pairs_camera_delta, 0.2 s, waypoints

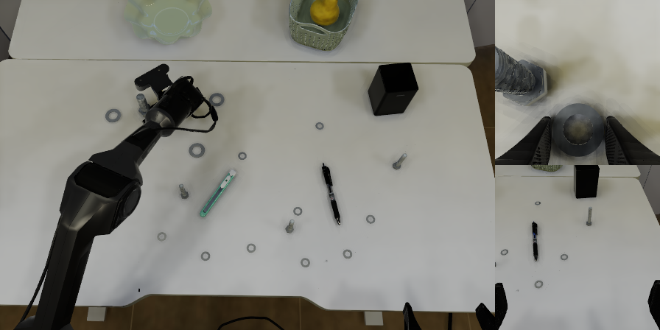R 291 219 661, 2 -60 80, 100 1 -2, 100. L -189 -128 1064, -31 1 95, 79 -55 26, 36. Camera 942, 0 -40 -92

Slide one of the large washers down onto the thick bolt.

L: position x=-1 y=-27 z=-58 rotation rx=+0.7 ry=+0.5 rz=+0.9 grip=-6
